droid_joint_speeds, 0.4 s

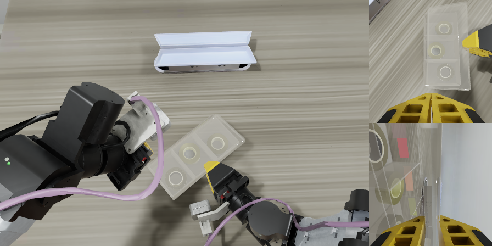R joints 67 103 15 75 30 -84, 214 -12 92, 78 59 -20, 15 12 98, 11. L joints -36 67 67 -57 9 13, 219 118 235, 35 -44 -82, -79 -61 -1, 0. Camera 39 51 766, 39 -2 -92, -4 -100 0

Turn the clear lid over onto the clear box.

[0.00, 0.00, 0.00, 0.00, 0.00, 0.00, 1.00, 0.00, 0.00, 0.00, 0.00, 0.00, 0.00, 1.00]
